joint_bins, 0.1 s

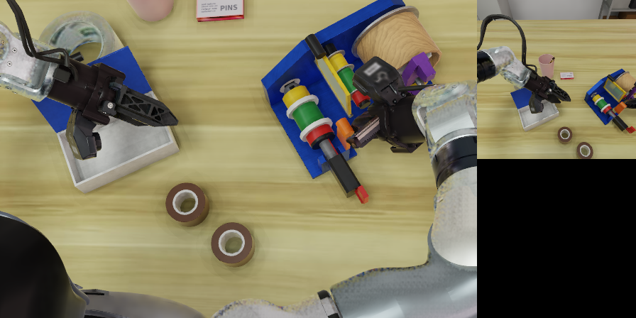R joints -65 -77 88 19 72 21 49, 289 -217 97, 22 55 -81, -69 67 26, 0. L joints -88 44 -98 32 54 -59 29, 280 10 144, -14 -76 -64, -30 -58 76, 46. Camera 1 -204 877, 30 15 -94, 6 -99 -14

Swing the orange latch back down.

131 128 128 119 131 127 119 0 128 128 128 128 128 128 128 139
